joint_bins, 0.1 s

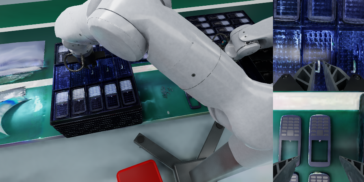R joints 4 -63 -31 -106 158 2 -59, 393 -45 64, 25 0 -97, 0 -100 0, 65. L joints 129 43 -71 -73 -122 32 -28, 412 548 173, 26 1 -97, 4 -100 0, 12. Camera -125 440 762, 55 -9 -83, -17 -99 -1

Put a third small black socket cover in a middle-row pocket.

133 129 132 123 134 128 123 255 117 131 135 124 130 131 125 165
